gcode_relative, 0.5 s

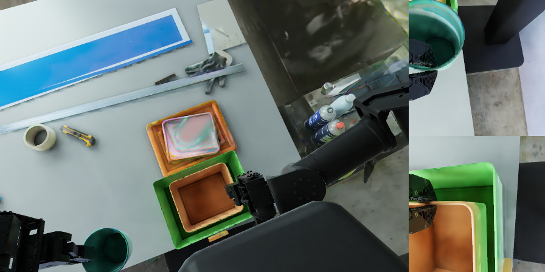R 214 -82 135, 21 7 -98, -4 100 6, 2. L 164 332 292, -27 -10 -96, 12 98 -14, 5. Camera 167 31 986, 26 -9 -96, -33 -94 0

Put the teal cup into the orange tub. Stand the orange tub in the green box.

T1 G91 G1 X0.0 Y0.0 Z-23.9 A0.0 B0.0 C0.0 S0.0
T2 G91 G1 X0.0 Y0.0 Z0.0 A0.0 B0.0 C0.0 S0.0
